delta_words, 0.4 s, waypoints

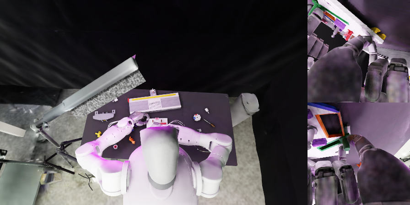R -11 1268 297, -6 100 3, 74 6 -67, 18, tips -42 -82 196, -41 -107 196, -26 -79 97, -5 -80 91, 14 -85 82. L -49 1275 406, 67 73 -8, 13 -2 99, 0, tips -35 98 185, -37 104 187, -22 83 95, -3 85 90, 15 90 78. Camera 1301, -1 91 40, 100 1 0

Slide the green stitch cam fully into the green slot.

R left 3 up 1 near 1 tipaway 2 ccw 6 tipleft 2 open 2t500499500i500501500 L left 1 down 2 near 1 tipaway 0t500500500i500500500
